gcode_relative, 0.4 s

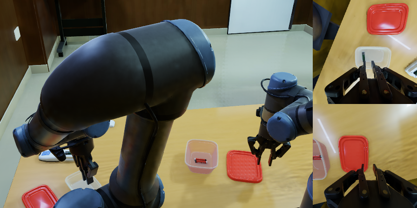R 279 -281 57, 0 0 -100, -31 -95 0, 32. L 285 313 54, -7 -4 -100, 84 53 -8, 21. Camera -482 200 775, 85 -12 -51, -14 -99 0

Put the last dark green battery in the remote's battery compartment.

T1 G91 G1 X0.0 Y0.0 Z0.0 A0.0 B0.0 C0.0 S31.5
T2 G91 G1 X-14.3 Y-1.1 Z-27.9 A-2.7 B4.0 C0.6 S21.0
